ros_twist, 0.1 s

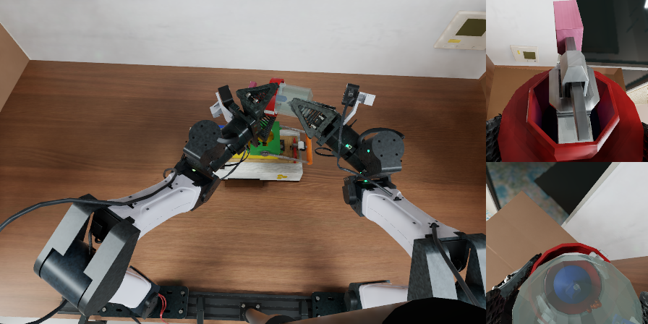R 368 -85 319, 60 77 20, 62 -29 -73, 85. L 382 -26 309, 70 -70 17, -6 17 98, 80. Camera -32 33 836, 45 0 -89, 3 -100 2

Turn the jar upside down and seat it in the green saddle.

right_twist: {linear: {x: 0.000, y: 0.000, z: 0.000}, angular: {x: 0.00, y: 0.00, z: 0.00}}
right_gripper: {position: 0.086}
left_twist: {linear: {x: 0.000, y: 0.000, z: 0.000}, angular: {x: 0.00, y: 0.00, z: 0.00}}
left_gripper: {position: 0.069}
